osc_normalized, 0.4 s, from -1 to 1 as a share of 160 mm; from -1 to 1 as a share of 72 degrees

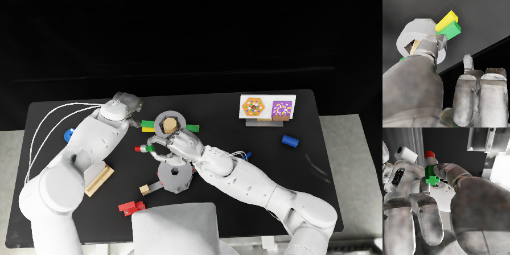R 461 69 241, 22 90 -36, -72 -10 -68, 14, tips -51 -81 195, -48 -103 194, -30 -76 98, -10 -80 91, 9 -86 81. L 633 125 133, 4 -2 -100, 100 -6 4, 40, tips -49 71 195, -47 120 195, -25 80 97, -5 82 92, 13 87 82. Camera 69 -34 1240, 41 -3 -91, -10 -99 -2

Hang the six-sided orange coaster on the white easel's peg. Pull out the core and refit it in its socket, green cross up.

[-0.106, 0.215, -0.168, -0.274, 0.204, 0.009, 1.00, 0.000, 0.000, 0.000, 0.000, 0.000, 0.000, 0.000, 0.000, 0.000, 0.000, 0.000, 0.000, 0.000, 0.000, 0.000, 0.000, 0.000, 0.000, 0.000, 0.000, 0.000, 0.14, 0.000, 0.000, 0.000, 0.000, 0.000, 0.000, 0.000, 0.000, 0.000, 0.000, 0.000, 0.000, 0.000, 0.000, 0.000]
